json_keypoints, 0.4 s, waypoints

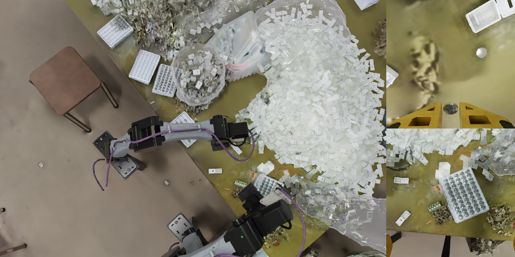R 276 -272 321, 51 1 -86, 1 -100 -1, 93. L 348 -21 63, 6 -4 -100, -56 -83 -1, 9. Camera 136 -95 1357, 13 14 -98, 73 -69 0
{"right": {"points": [215.0, -273.8, 424.0, 275.8, -216.0, 321.3, 276.6, -328.9, 320.3]}, "left": {"points": [340.4, -17.1, 182.5, 339.8, -33.5, 62.8, 356.2, -9.2, 62.9]}}

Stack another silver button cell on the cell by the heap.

{"right": {"points": [214.9, -273.8, 424.0, 275.7, -215.9, 321.3, 276.5, -328.9, 320.3]}, "left": {"points": [350.1, -51.5, 178.8, 348.3, -64.1, 58.9, 361.5, -43.4, 59.0]}}
